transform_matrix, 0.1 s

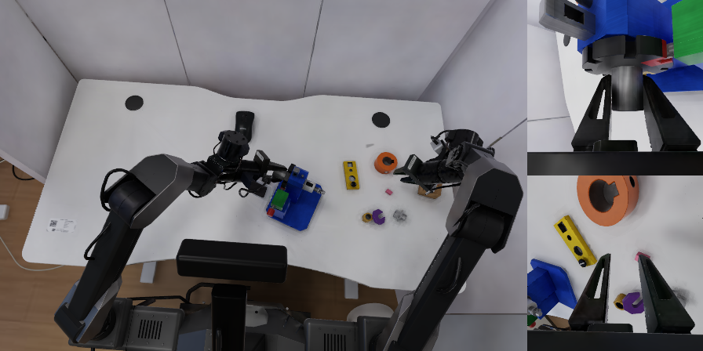R 431 -394 68, 24 38 -89, -39 -81 -45, 26. L 395 -59 93, 22 -85 -49, -65 24 -72, 26. Camera 40 -35 947, 37 2 -93, 9 -100 1
right matrix: 0.890 -0.388 0.240 0.431 -0.454 -0.806 0.379 -0.394 0.046 -0.447 -0.893 0.068; gripper: 0.026
left matrix: -0.726 -0.652 0.219 0.395 -0.474 0.245 -0.846 -0.059 0.498 -0.718 -0.487 0.093; gripper: 0.026

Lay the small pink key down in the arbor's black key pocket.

right matrix: 0.938 -0.236 0.254 0.424 -0.324 -0.858 0.398 -0.396 0.124 -0.456 -0.881 0.066
left matrix: -0.726 -0.651 0.220 0.395 -0.475 0.244 -0.845 -0.059 0.497 -0.718 -0.487 0.093; gripper: 0.014
